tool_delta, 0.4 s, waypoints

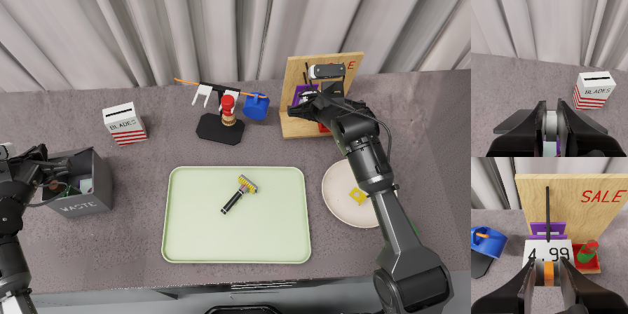R 175 609 457, -6 65 76, 100 0 8, 23. L -420 596 320, -17 48 86, 98 0 19, 10. Camera 848, -2 89 46, 100 2 0

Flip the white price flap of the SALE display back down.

R503502494500521501499 L446499484499501500499
